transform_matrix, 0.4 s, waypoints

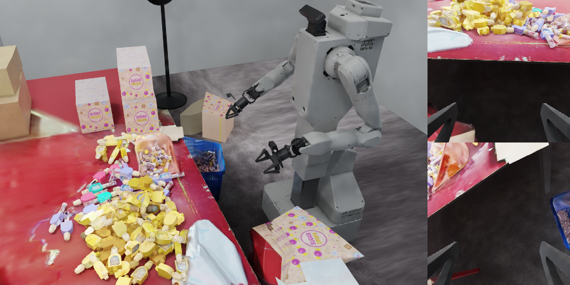R 454 -251 142, 78 0 -62, -32 -85 -41, 89. L 451 254 137, 93 2 -37, 3 -100 2, 89. Base. Camera 1125 1605 1298, -25 -79 -56, -95 30 0
right matrix: 0.533 -0.321 0.783 0.454 -0.520 -0.854 0.003 -0.251 0.668 -0.409 -0.622 0.142; gripper: 0.089
left matrix: 0.365 0.032 0.931 0.451 0.032 -0.999 0.022 0.254 0.931 0.022 -0.365 0.137; gripper: 0.089
base: 0.000 0.000 0.000

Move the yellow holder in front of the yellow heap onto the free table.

right matrix: 0.533 -0.321 0.783 0.454 -0.520 -0.854 0.003 -0.251 0.668 -0.409 -0.622 0.240
left matrix: 0.364 0.032 0.931 0.451 0.032 -0.999 0.022 0.254 0.931 0.022 -0.365 0.236
